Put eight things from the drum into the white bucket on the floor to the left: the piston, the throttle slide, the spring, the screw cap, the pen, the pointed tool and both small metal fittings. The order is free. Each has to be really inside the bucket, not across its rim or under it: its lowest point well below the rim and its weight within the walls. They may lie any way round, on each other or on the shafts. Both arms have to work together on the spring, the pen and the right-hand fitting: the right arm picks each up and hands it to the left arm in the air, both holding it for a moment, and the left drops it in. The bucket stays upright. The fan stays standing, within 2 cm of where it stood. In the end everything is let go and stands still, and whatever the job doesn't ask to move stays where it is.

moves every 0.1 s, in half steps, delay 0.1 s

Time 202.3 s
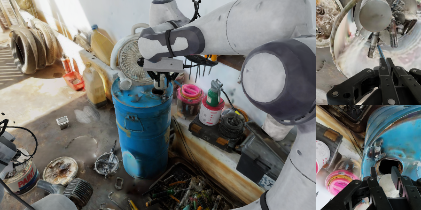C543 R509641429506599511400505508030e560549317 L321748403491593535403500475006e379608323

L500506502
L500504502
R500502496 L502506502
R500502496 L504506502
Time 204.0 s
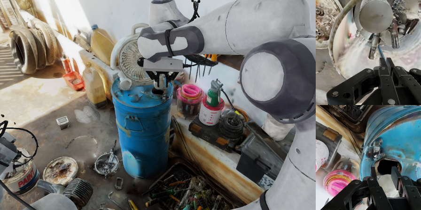C543 R508641429506599511400505506030e560549318 L321749403492593535403500477006e379609323

L500500500500500500517
L500500500500500500517
L500500500500500500508
hold
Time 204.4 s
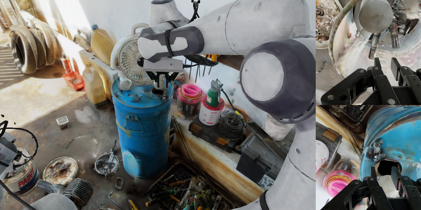C543 R508641429506599510400505506030e560549318 L321749403492593535403500477023e379609323

hold
hold
hold
hold
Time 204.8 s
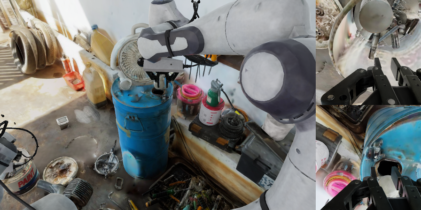C543 R508641429506599510400505506030e560549318 L321749403492593535403500477023e379609323

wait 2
R500520500
R500538500500502500500
R500540500
R500546506
R501544510
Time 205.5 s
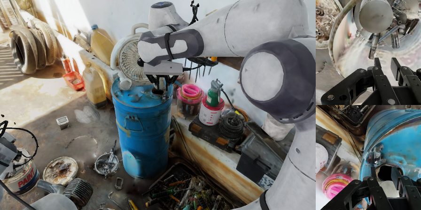C543 R508645427506599509400505505030e560550319 L321749403492593535403500477023e379609323

R501542512504504502500
R499534512504506502500
R499528512504506500500
R499524512504506500500
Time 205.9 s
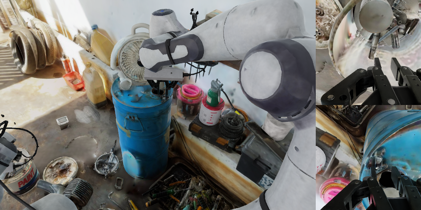C543 R509650427505599509400505506030e561550320 L321749403492593535403500477023e379609323

R497524512504504500500
R497522512
R497524510
R497524510
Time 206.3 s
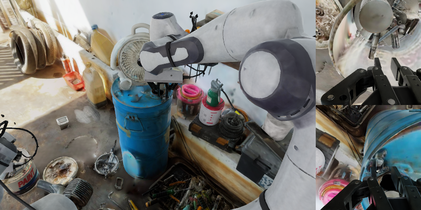C543 R509652427505599509400505506030e561551321 L321749403492593535403500477023e379609323

R497520510504504500500
R495514512504504500500
R495510512504504500500
R495508512504504500500
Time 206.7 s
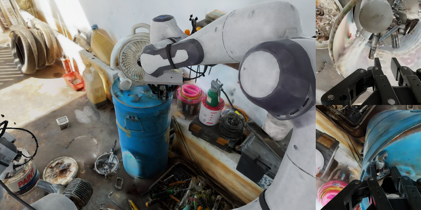C543 R509654427505599509400505505030e561551321 L321749403492593535403500477023e379609323

R495508512504504500500
R495508512504504500500
R495508512504504500500
R496508508
R496504506
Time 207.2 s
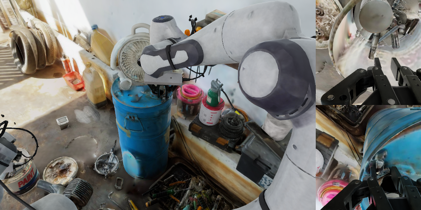C543 R509654428505599510400505507030e561551322 L321749403492593535403500477023e379609323

R498504504
R500504502
R500504502
R500504502
R500504502
R500504502
R500504502
R500504502
R500504502
R500504502
R500504504
R500506506
R500506506
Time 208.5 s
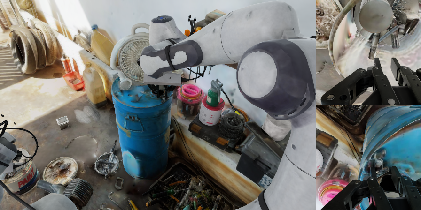C543 R508654429505599511400505507030e560551322 L321749403492593535403500477023e379609323

R500506506
R500506504500500500470
R500506504500500500470
R500506504498500500472
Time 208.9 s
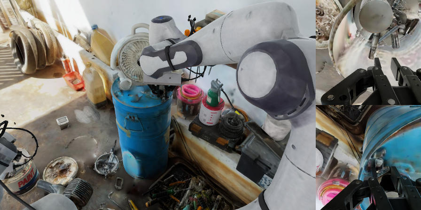C543 R508654429506599512400505507024e560551322 L321749403492593535403500477023e379609323

R500506502498500500476
R500506502498500500476
R500506500498500500476
R500506500
R500506500
R500506500
R500506500
R500492500
R500476500
R494454496
R488432493
R461412480494508504490
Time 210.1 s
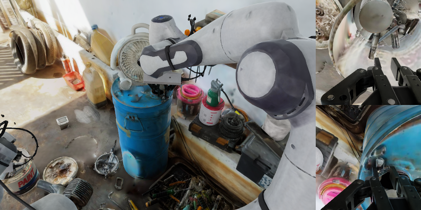C543 R508653430506599512400505508024e560552322 L321749403492593535403500477023e379609323

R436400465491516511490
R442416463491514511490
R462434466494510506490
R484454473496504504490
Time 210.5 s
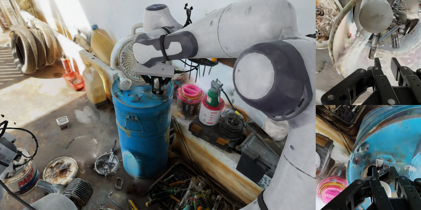C543 R501645429503599510401502513019e559552322 L321749403492593535403500477023e379609323

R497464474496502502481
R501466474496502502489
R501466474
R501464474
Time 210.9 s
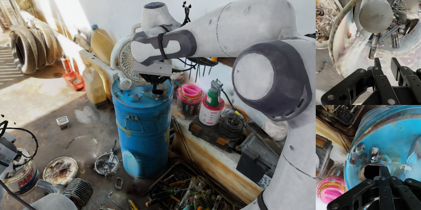C543 R500645429503599510401502514000e558551322 L321749403492593535403500477023e379609323

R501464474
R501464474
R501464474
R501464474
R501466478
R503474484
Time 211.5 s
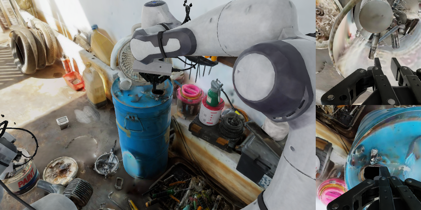C543 R500642427503600508401501516000e558551320 L321749403492593535403500477023e379609323

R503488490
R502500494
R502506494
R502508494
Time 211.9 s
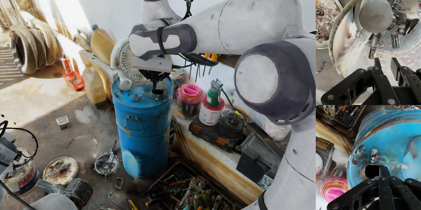C543 R500640426503600508401501516000e558550319 L321749403492593535403500477023e379609323

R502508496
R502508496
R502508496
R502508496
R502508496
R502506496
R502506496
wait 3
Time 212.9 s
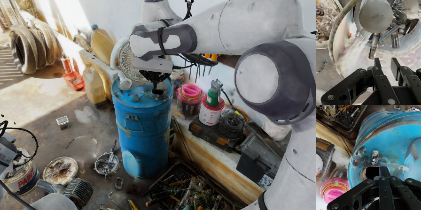C543 R500640426503600508401502515000e558550319 L321749403492593535403500477023e379609323

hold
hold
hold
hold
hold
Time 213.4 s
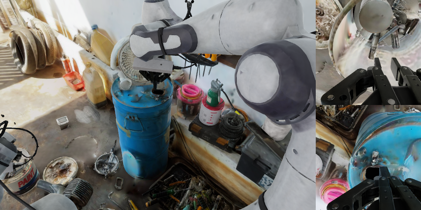C543 R500640426503600507401501515000e558550319 L321749403492593535403500477023e379609323

R500506494504502500521
R501514486506504500521
R503528480508506500532
R507536476508508500519
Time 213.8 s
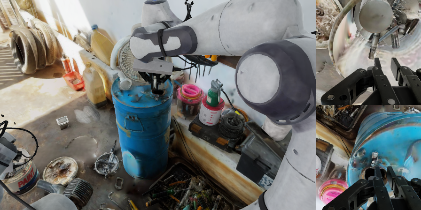C543 R500642425502600509401501514021e558549318 L321749403492593535403500477023e379609323

R509542477506510498513
R509540481506508498500
R507534490504508498500
R508524496504506498500
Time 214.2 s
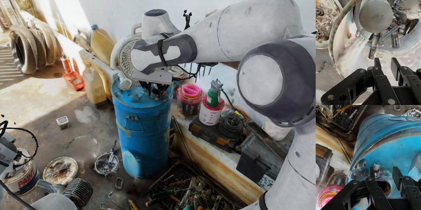C543 R500649421501600509401500516034e558548317 L321749403492593535403500477023e379609323

R508518502504506498500
R506516506506506498500
R506516506506506496500
R504516506506504496500
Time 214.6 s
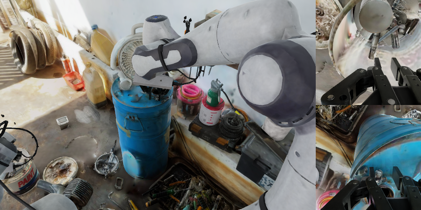C543 R500652420501600509401500516034e558548317 L321749403492593535403500477023e379609323

R504516508506504496500
R505518510506504496500
R505514512506504496500
R503510512506504496500
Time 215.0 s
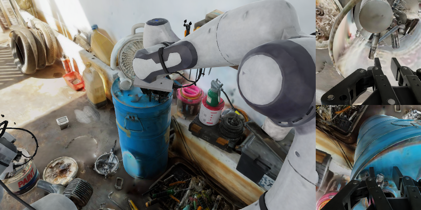C543 R501654420501600509401499516034e558548317 L321749403492593535403500477023e379609323

R501506512506504496500
R501504514506504496500
R501504514506504496500
R501504514506504496500
R501504512504504496500
R501504512504504496500
R501504512504504496500
R501504512504504496500
R501504512504504496500
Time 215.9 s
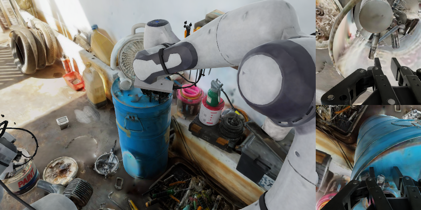C543 R501655420501600510401499517034e558548317 L321749403492593535403500477023e379609323

R501504512504502496500
R497504510
R496504508
R496504508
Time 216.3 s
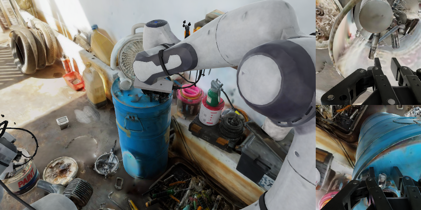C543 R502655420503599511402501518034e558548317 L321749403492593535403500477023e379609323

R496504508
R496504506
R496504506
R496504506
R496504506
R496504506
R496504506
R496504506
R496504506
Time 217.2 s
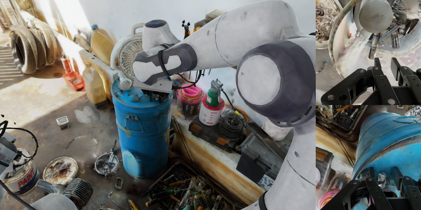C543 R501655421503599512402501518034e558548317 L321749403492593535403500477023e379609323

R496504504
R496504504
R496504504
R496504504
R496504504
R496504504
R496504504
R498504504
hold
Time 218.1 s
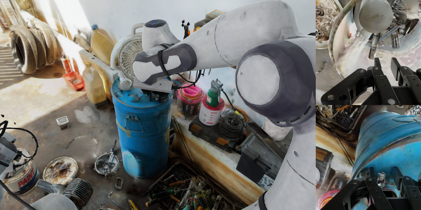C543 R501655421503599512402501518034e558549317 L321749403492593535403500477023e379609323

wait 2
R500504498
R500504496
R502504496
R506506494
R506506494
R506506494
R506506494500500498466
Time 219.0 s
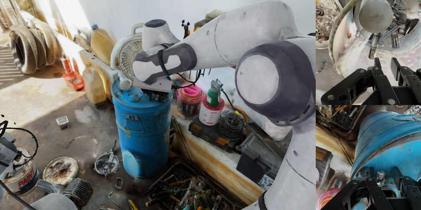C543 R501655422503599512402501518034e558549317 L321749403492593535403500477023e379609323

R506506494500500498466
R506506494500500498468
R510508493498502498482
R510508493498502498482
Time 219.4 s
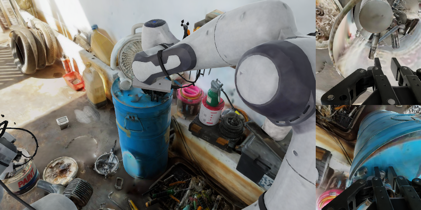C543 R500654422503599512402500518018e558549317 L321749403492593535403500477023e379609323

R510508493498500498482
R510508493
R510508493
R510508493
R510508493
R510508493
R510508493
R510508493
R510508493
R510508493
R510508493
R510508493
R510508493
R510508493
R510508493
R510508493
R510508493
R510508493
R510506493498500498514
R510504493498500498510
R508504492498500498510
R503504488
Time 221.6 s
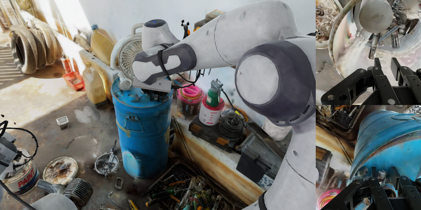C543 R501654422503599512402500518029e558549317 L321749403492593535403500477023e379609323

R501504488
R503504488
R503504488
R503504488
R503504488
R503504488
R503504488
R503504488
R503504488
R503504488
R503504488
R503504488
R503504488
R503504488
R503504488
R503496488
R503488488
R503488488
R503488488
R503492488
R503496488
R503500488
R503504488
R503504488
R503504488
R503504488
R503504488
R503504488
R503504488
R503504488
R503504488
R503504488
R503504488
R503504488
R503504488
R503504488
R503502486
R505498482
R505500480
R505500480
R505502480
R505504480
R505504480
R505504480
R505504480
R505504480
R505504480
R505504480
R505504480
R505504480
R505504480
R505504480
R505504480
R505504480
R505504480
R503492482498504500500
R503480486498506500500
R501468488498510500500
R500456492498512500500
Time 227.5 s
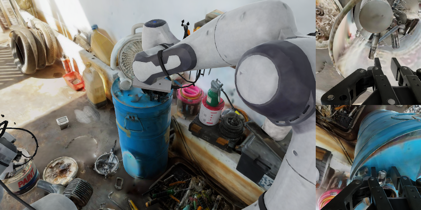C543 R501654422503599512402500520028e558549317 L321749403492593535403500477023e379609323

R500456492498510500500
R498456494500506502500
R498458494
R498460494
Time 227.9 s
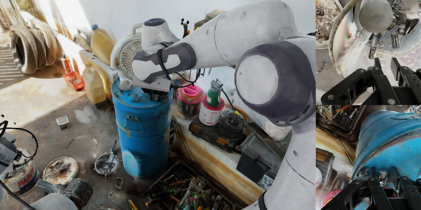C543 R501654422504599511402501522028e558549317 L321749403492593535403500477023e379609323

R498460494
R498460494
R498460494
R498460494
R500464494
R502472494
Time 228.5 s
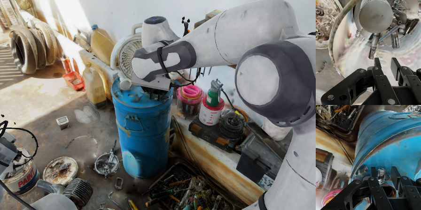C543 R501651422503599512403500524028e558548316 L321749403492593535403500477023e379609323

R502484494
R500498496
R500506498
R500510498
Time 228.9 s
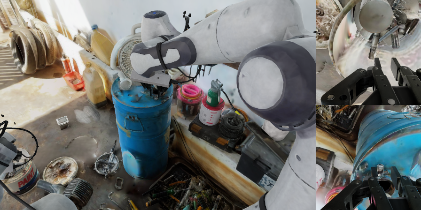C543 R501647421503599512403500524028e557547314 L321749403492593535403500477023e379609323

R502512500
R502512500
R502512500
R502512500
R500512500
R500510500
R500510498
R498510498
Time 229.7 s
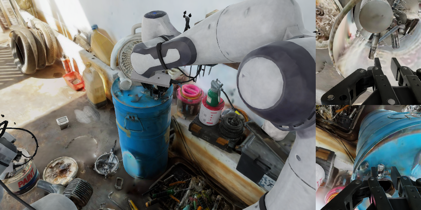C543 R501648421503599512403500524028e557547314 L321749403492593535403500477023e379609323

R498510498
R498520498
R498528498
R498534498
R496536502
R494536504
R492536508
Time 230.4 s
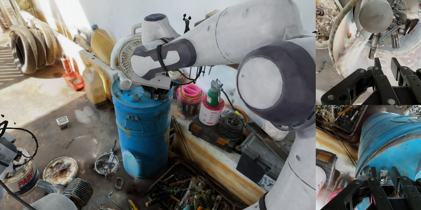C543 R502650419504599510403501524028e557547314 L321749403492593535403500477023e379609323

R491536513
R491536513
R491530515
R491524515
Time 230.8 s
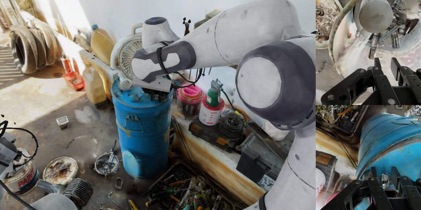C543 R502653419504599510403501524028e557547315 L321749403492593535403500477023e379609323

R491520515
R491518515
R491518515
R495518512
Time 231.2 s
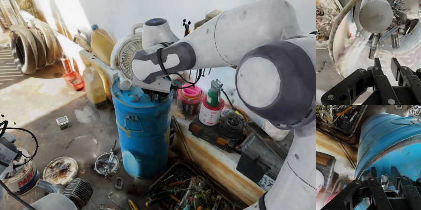C543 R501654419502599511403500523028e557548315 L321749403492593535403500477023e379609323

R499514510
R500508506
R500508504
R500508504
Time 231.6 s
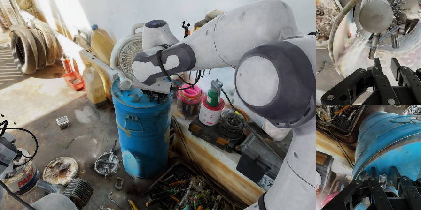C543 R501655420502599512403499523028e557548316 L321749403492593535403500477023e379609323

R500508504
R500508504
R500508502
R500508502
R500508502
R500508502
R500508502
R500508502
R500508502
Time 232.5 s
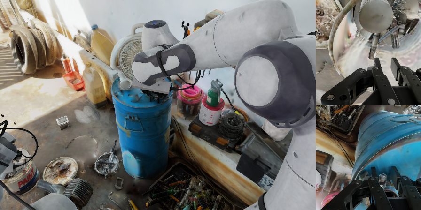C543 R501654421503599512403500523028e557548316 L321749403492593535403500477023e379609323

R500508502
R500508502
R502504502
R502502504
R502502504498502500472
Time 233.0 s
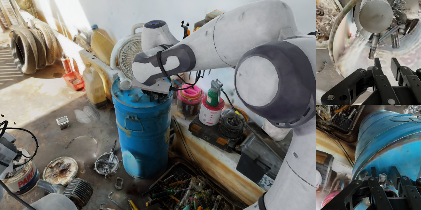C543 R501654421503599512403500523027e557548316 L321749403492593535403500477023e379609323

R502502504498502500472
R502502504498500500474
R504504502498500498484
R504504502498500498484
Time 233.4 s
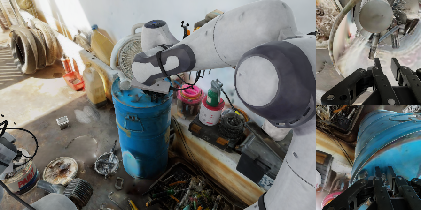C543 R500654421503599513403500524016e557548316 L321749403492593535403500477023e379609323

R504504502498500498484
R504504502
R504504502
R504504502
R504504502
R504504502
R504504502
R504504502
R504504502
R504504502
R504504502
R504504502
R504504502
R504504502
R504504502
R504504502
R504504502
R504504502
R504492502
R504480502
R502460502
R498440500
R478422493500492502490
R457410482504484504490
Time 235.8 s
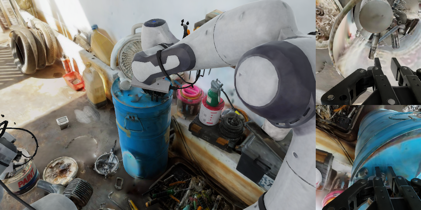C543 R500652422503599513403499524015e557548316 L321749403492593535403500477023e379609323

R463422476502484504490
R476436473500488502490
R495450476498492500490
R503458478496494500490
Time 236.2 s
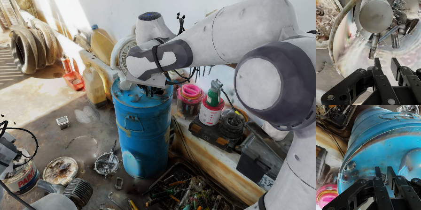C543 R495647422501599517402498519015e556547315 L321749403492593535403500477023e379609323

R505462478496496500490
R505462478
R505462478
R505462478
R505462478
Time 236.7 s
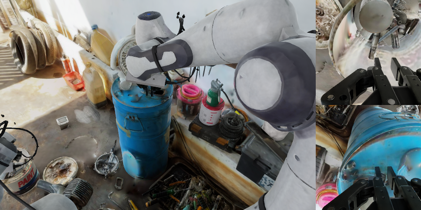C543 R495646421500599516402498518015e556547313 L321749403492593535403500477023e379609323

R505464482
R505472488
R504486494
R502500496
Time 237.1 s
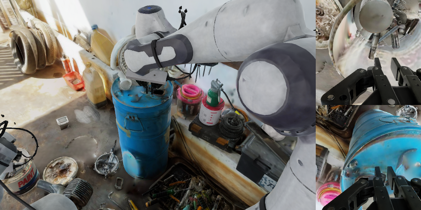C543 R495642420501599516401498517015e556546311 L321749403492593535403500477023e379609323

R500506498
R500506498
R500506498
R500506498
R500506498
R500506498
R500506498
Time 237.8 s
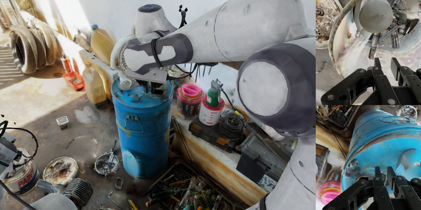C543 R495642419501599515401498517015e556546311 L321749403492593535403500477023e379609323

R502506500
R502504500
hold
hold
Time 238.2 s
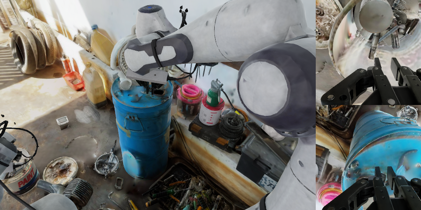C543 R496642419501599515401498517015e556546311 L321749403492593535403500477023e379609323

hold
hold
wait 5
R478500495504490504490 L500470500
R459500490508480506490 L500440500
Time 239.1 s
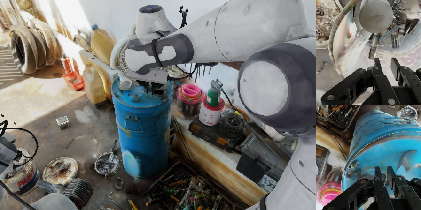C543 R494642419500599515401497515015e556545310 L321748404492593536403500477023e379607323

R449498487512474507490 L500420500
R451498485512472507490 L504398496
R457496482514472505490 L509388489
R463492482516472505490 L513384485
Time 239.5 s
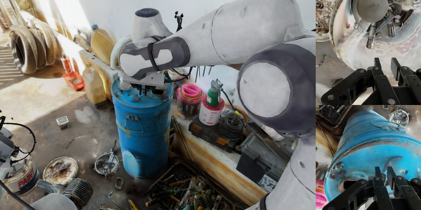C543 R486643417493598519400493501015e555545310 L319738406491592537403499477023e380602322

R477490485512480503490 L513412481
R479490485512478503490 L515414477
R477490487514476503490 L515412475496498496500
R473490487516474505490 L515404477496500494500
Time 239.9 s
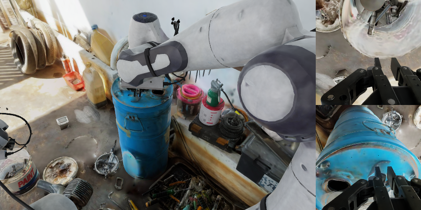C543 R481643416488597523401490488015e555545308 L320725406491592537403500478023e382591320

R481492487512480503490 L513420477496500496500
R481492485512480503490 L525418477495502490500
R479490487514478505490 L539418474495504486500
R473490487516474505490 L549412473495504482500
